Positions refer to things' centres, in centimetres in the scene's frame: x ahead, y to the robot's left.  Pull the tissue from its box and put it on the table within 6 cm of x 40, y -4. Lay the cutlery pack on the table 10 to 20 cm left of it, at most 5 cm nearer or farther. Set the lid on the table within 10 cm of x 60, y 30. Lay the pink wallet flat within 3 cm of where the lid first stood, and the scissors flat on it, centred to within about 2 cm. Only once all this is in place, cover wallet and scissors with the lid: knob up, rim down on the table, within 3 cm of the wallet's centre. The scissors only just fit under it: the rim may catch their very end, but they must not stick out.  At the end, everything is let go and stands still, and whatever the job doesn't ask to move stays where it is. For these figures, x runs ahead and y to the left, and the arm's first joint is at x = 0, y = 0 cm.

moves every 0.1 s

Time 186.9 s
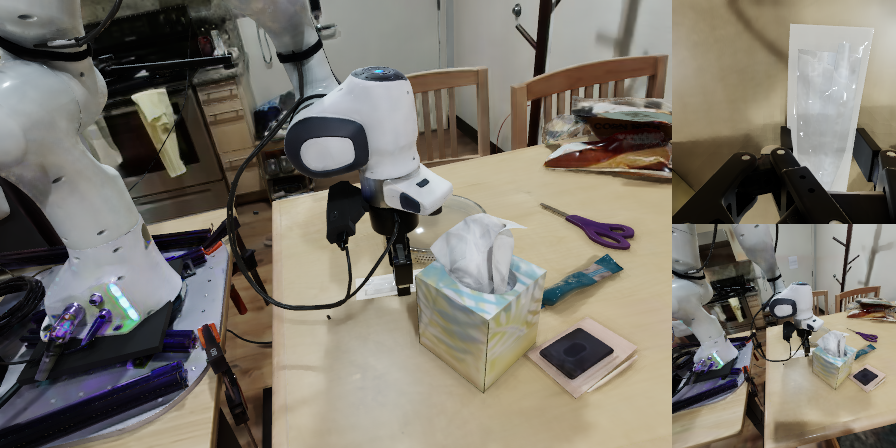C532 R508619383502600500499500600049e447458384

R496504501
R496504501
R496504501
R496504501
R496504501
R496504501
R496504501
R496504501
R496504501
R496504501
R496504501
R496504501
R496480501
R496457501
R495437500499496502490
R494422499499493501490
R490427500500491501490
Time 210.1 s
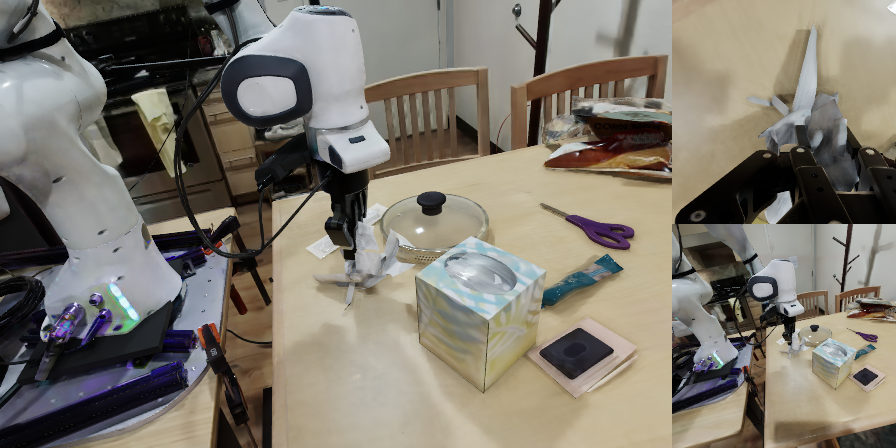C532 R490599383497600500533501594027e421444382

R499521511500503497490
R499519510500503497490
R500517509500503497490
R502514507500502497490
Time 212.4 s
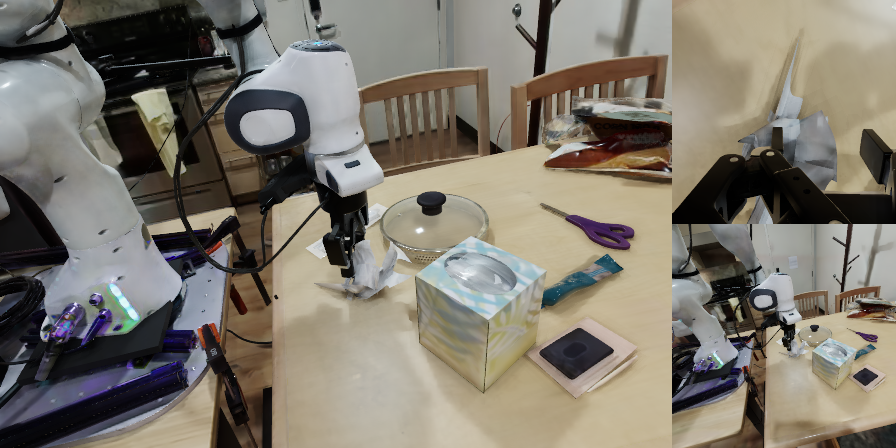C532 R489608386500600500535500594060e430448384

R493498499
R495498499
R497497499
R499496500
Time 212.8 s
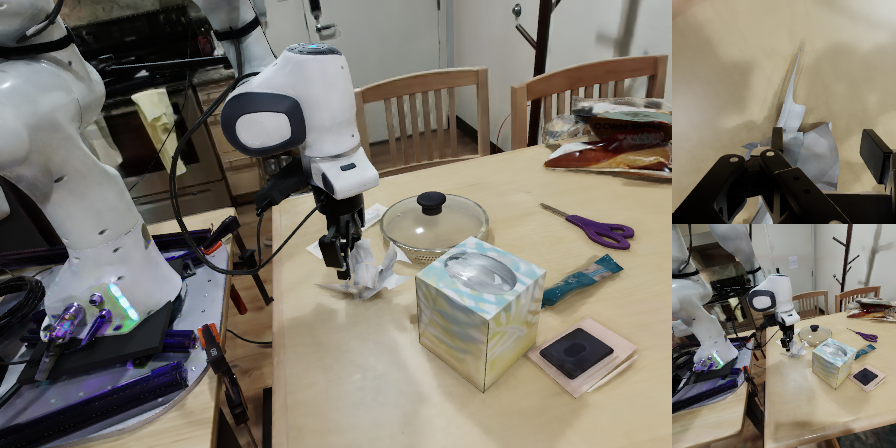C532 R488609386500600500535500593060e430448384

R500495500
R500495500
R500495500
R500496500
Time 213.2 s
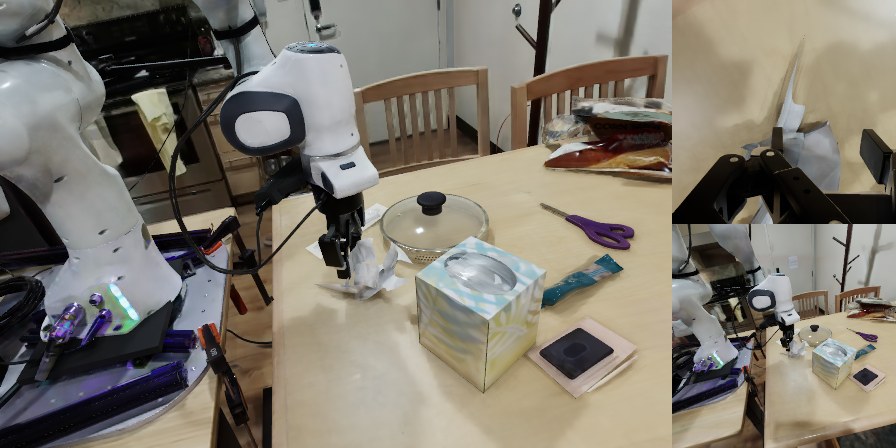C532 R488608386500600500535500593060e430447384

R499497500
hold
hold
hold
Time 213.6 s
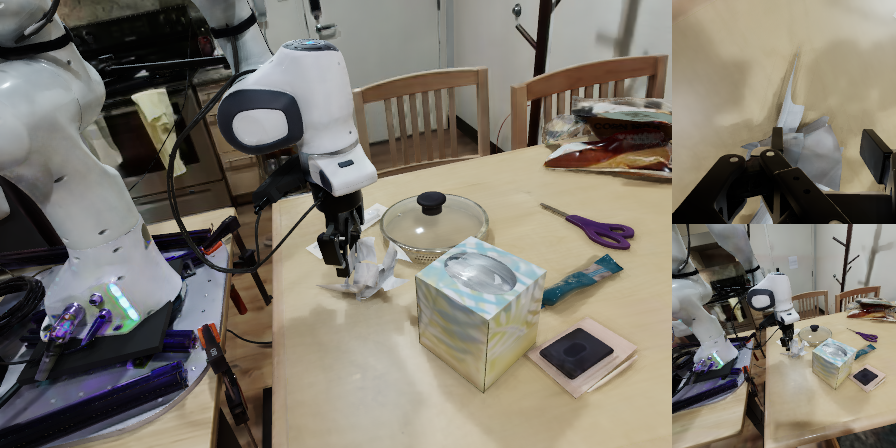C532 R488608386501600500535500593060e429447384

hold
hold
hold
R501483500500500501528
R501466500500500501528
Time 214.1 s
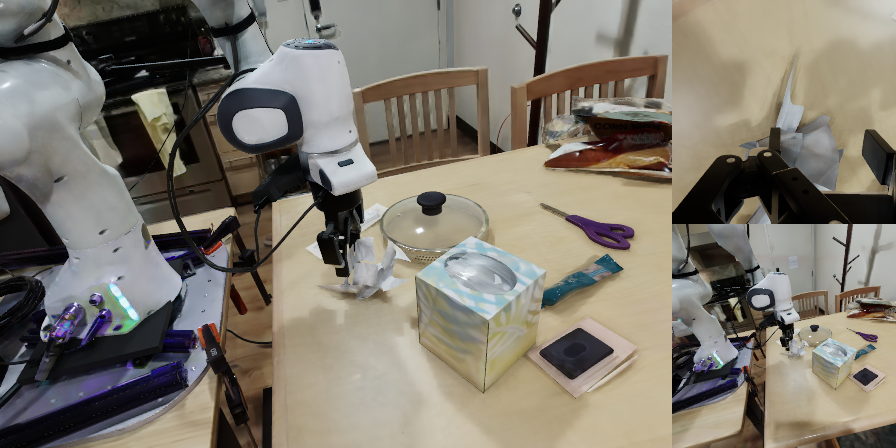C532 R487606386500600500535500594067e427446383

R505460502500499501525
R508460504499497500517
R512469506499496500508
R516478508499496500500
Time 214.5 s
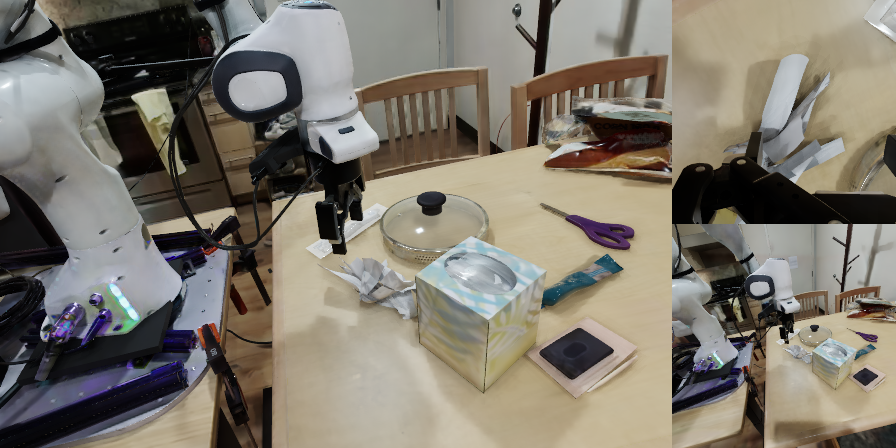C532 R490596389501600501533499594088e417443383

R526488514499495501500
R534494520498494501500
R536498521498494501500
R539502523498493502500
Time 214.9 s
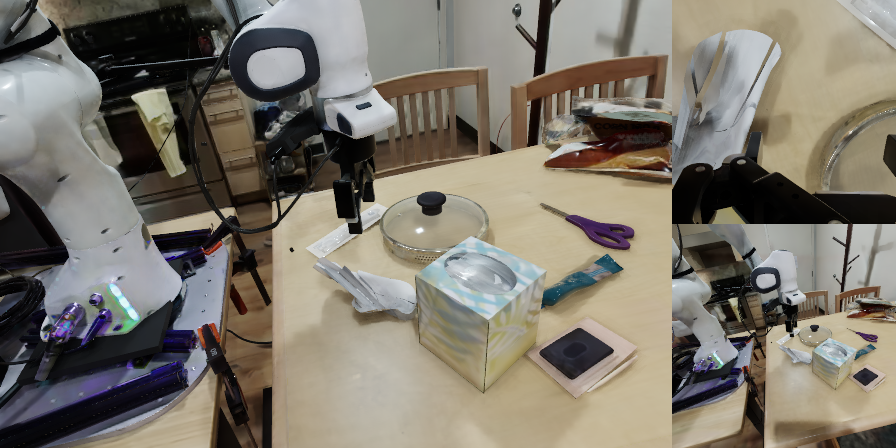C532 R497591395502600502528498596088e417443384

R541505524498493502500
R545507526498493503500
R537508519498494503500
R538508519498494502500
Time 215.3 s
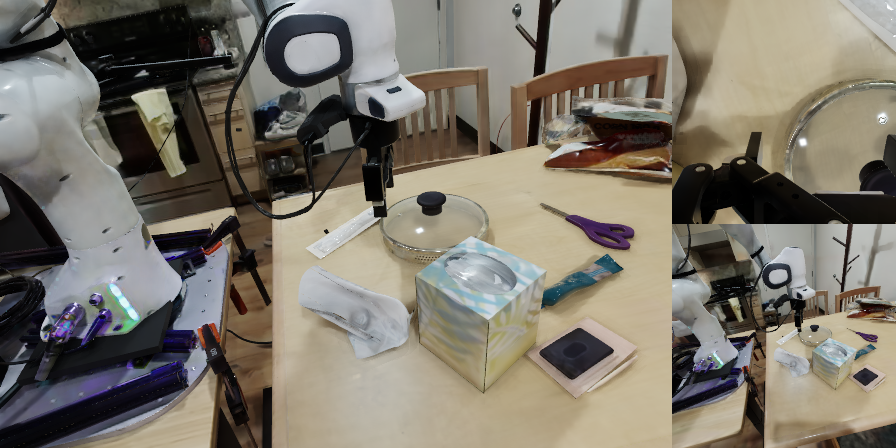C532 R507591403502600502523498597088e423445386

R539508520498493502500
R541508522498492502500
R536508518498493502500
R533509516497493502500
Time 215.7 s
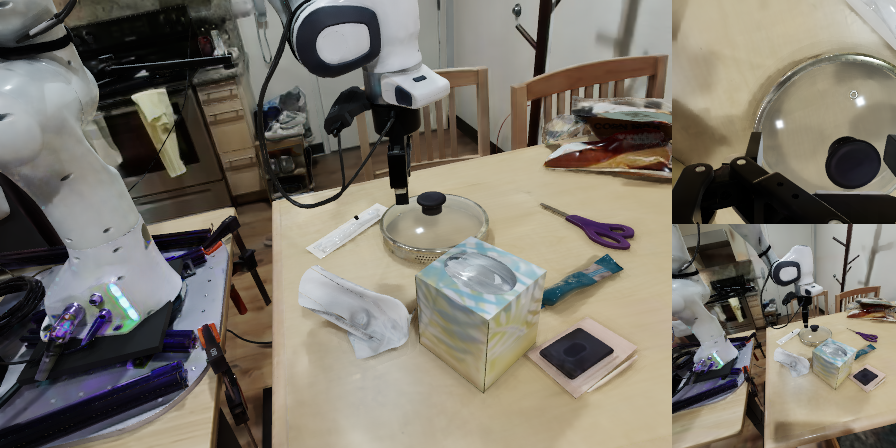C532 R516590409502600502518498598088e430448388

R530509513497494502500
R528508511498494502500
R525508509498495502500
R522508507498495502500
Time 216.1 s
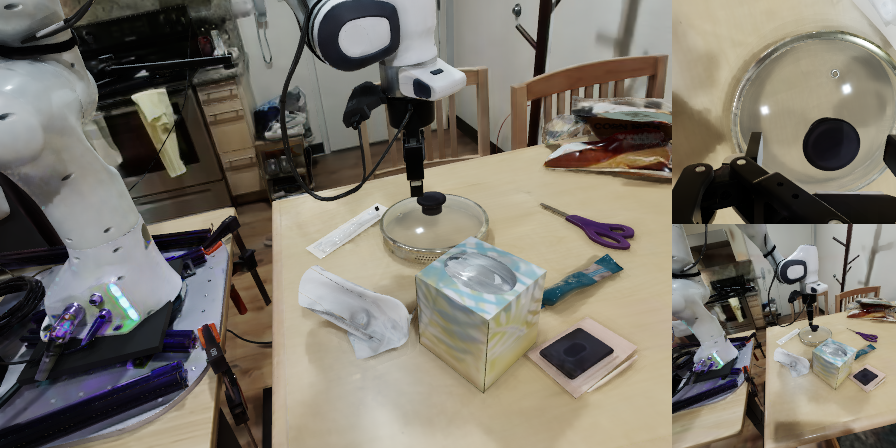C532 R522590414502600502515498599088e434450390

R519509505498496502500
R517509504498496502500
R515509503498496502500
R515508503498495502500
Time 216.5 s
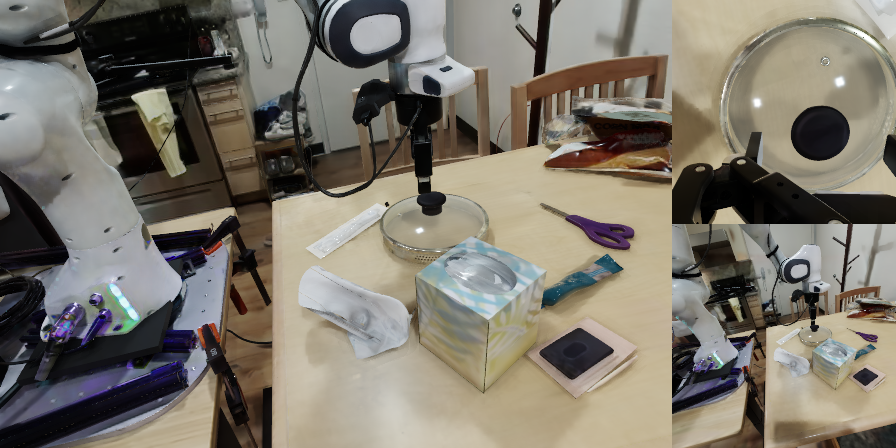C532 R525590416501600502513498599088e436451391

R515508502498495502500
R513508501498496501500
R510508499498496501500
R508509498497497501500
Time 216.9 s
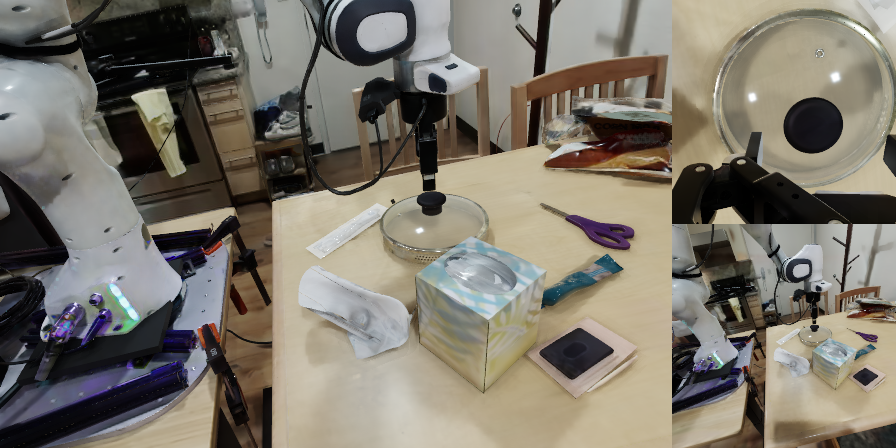C532 R527590417501600502512498599088e438452391

R507508497497497502500
R506508497498497502500
R507508496498498501500
R506508496
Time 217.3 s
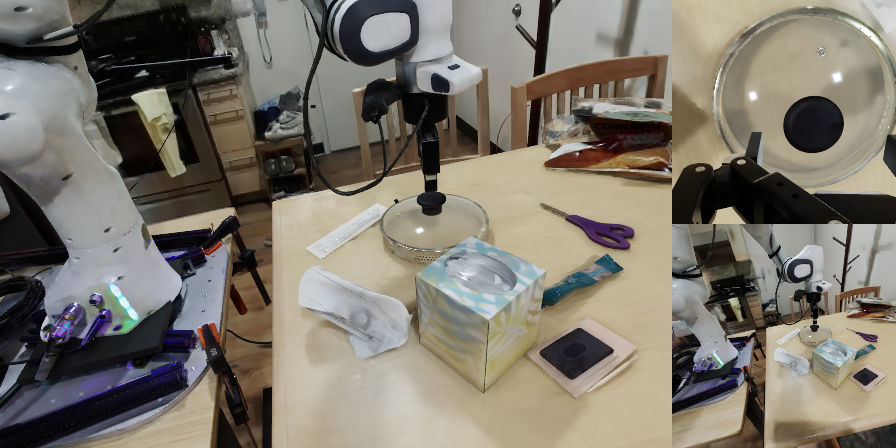C532 R528591417501600501510499599088e439453392

R504506497
R503503497
R502500498
hold
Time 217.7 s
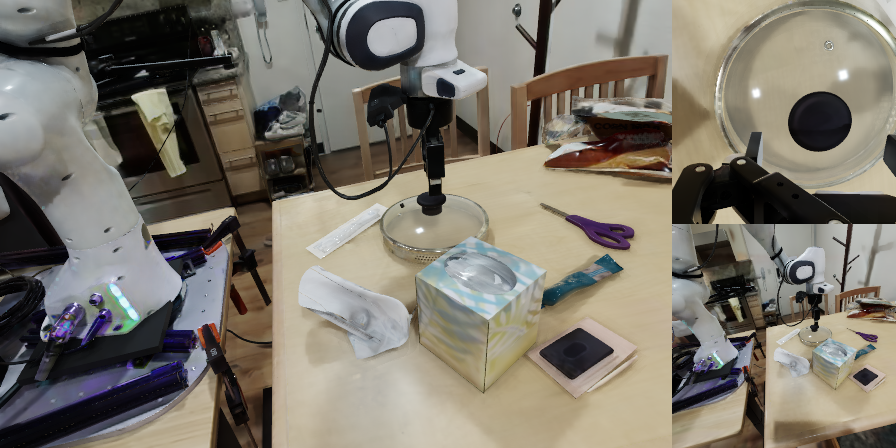C532 R529593416500600500509500600088e441454392

R499498501
R498498501
R497498501
R498499500
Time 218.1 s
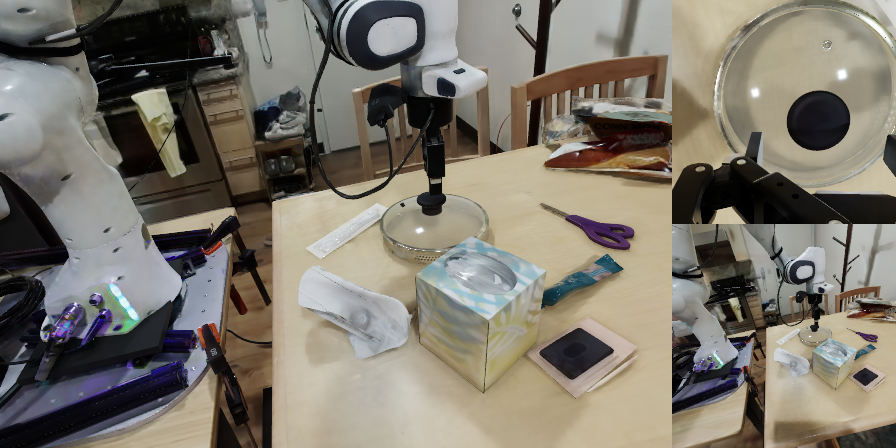C532 R529592417500600500509500600088e441454392

R498498499
R498498499
R498498499
R498499500
R498499500
R498499500
R498499500
R498499500
R498500500
R498500500
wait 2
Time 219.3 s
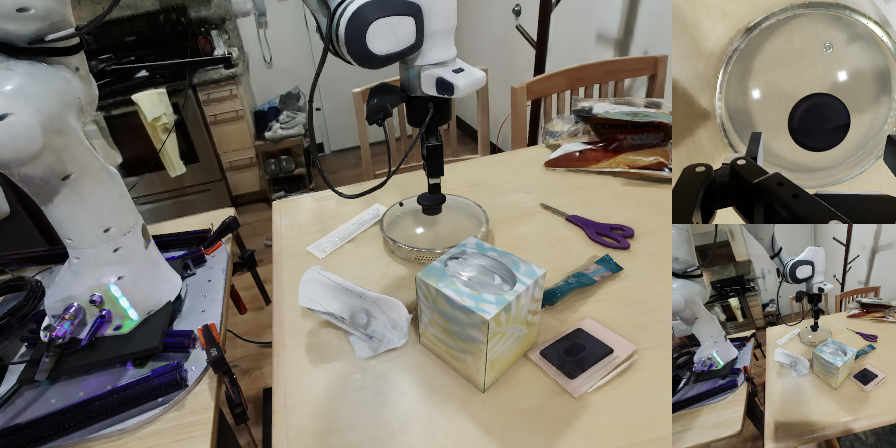C532 R528592416500600500509500600088e440454391

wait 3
R500503501
R500506501
R500509502
R501511502
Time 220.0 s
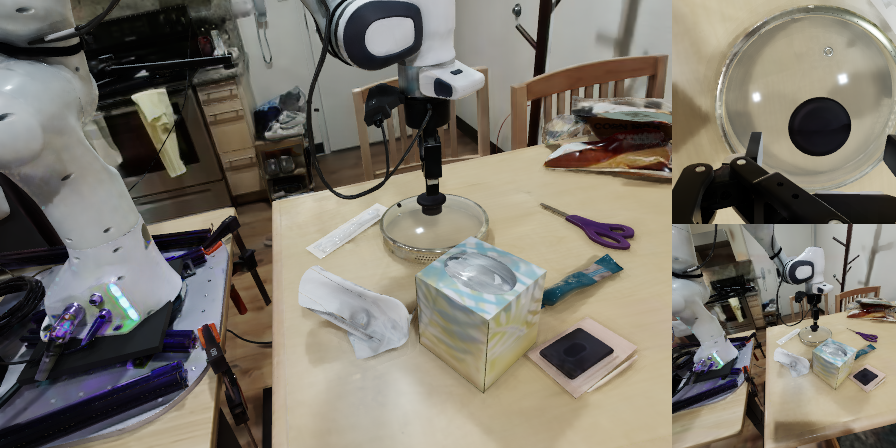C532 R527593416500600500510500600088e440454391

R502513503
R504513503
R505514503
R506515503
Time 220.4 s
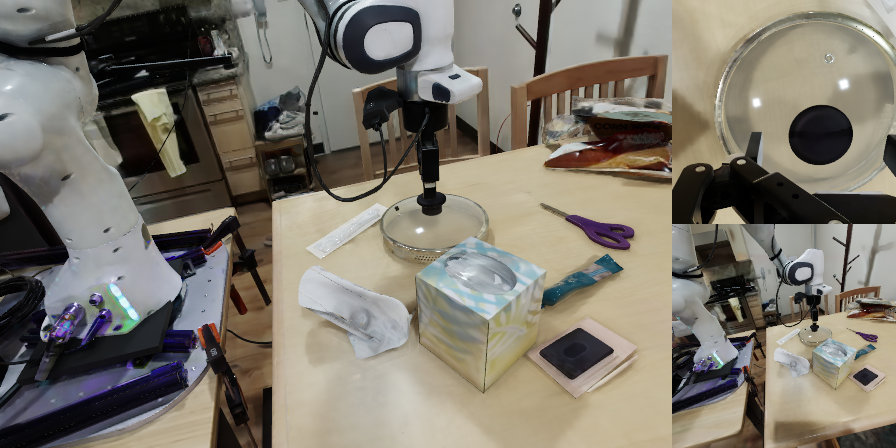C532 R526594416499600500510500600088e441454392

R507517503
R507517503
R507518504
R507515504
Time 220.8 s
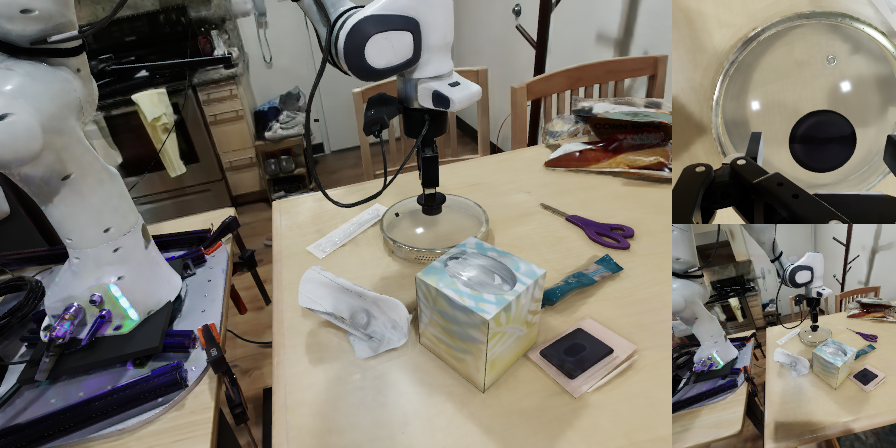C532 R526597416499600500510500600088e442455392

R507515503
R507515503
R508516503
R508517503
